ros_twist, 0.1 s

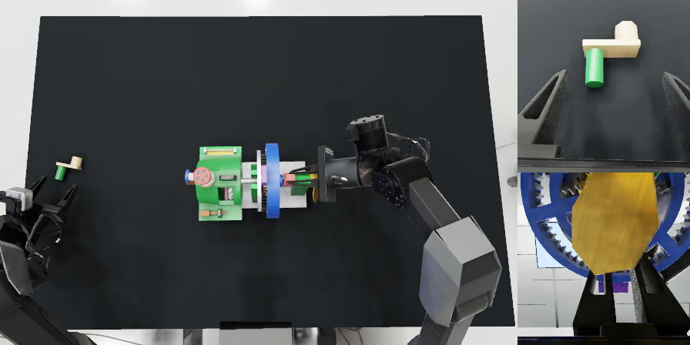R 412 -68 147, -1 84 -54, -100 -1 1, 14. L 408 491 34, 86 -20 -47, -23 -97 -1, 72. Camera 325 3 853, 14 0 -99, 0 -100 0

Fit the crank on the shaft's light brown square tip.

right_twist: {linear: {x: 0.005, y: 0.000, z: -0.017}, angular: {x: 0.00, y: 0.00, z: 0.00}}
right_gripper: {position: 0.000}
left_twist: {linear: {x: 0.000, y: 0.000, z: 0.000}, angular: {x: 0.00, y: 0.00, z: 0.00}}
left_gripper: {position: 0.072}
